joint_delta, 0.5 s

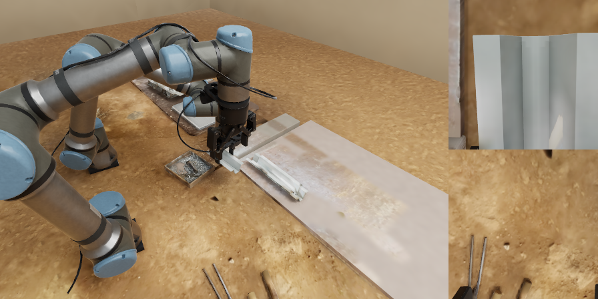R joints -93 -77 -88 -105 89 -104, 371 -409 429, 0 0 -100, 98 19 0, 87. L joints -116 -113 -95 -63 92 49, 494 -129 126, 0 0 -100, -97 -26 0, 78. Camera 93 -893 909, 35 68 -65, 89 -46 1

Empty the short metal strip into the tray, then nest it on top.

R500500500500500500501 L456309808384500486460
